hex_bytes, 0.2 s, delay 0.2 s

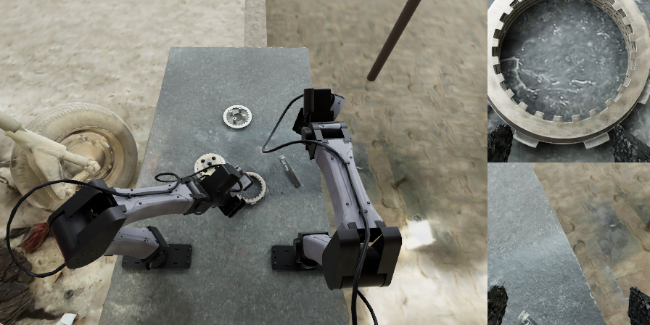R 221 639 462, 32 71 62, 88 1 -47, 84. L -30 824 314, 38 87 32, 64 0 -77, 68. Camera 842, 0 88 47, 100 0 0

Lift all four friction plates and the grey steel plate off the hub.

8008008008008008001A6800800800800800800241
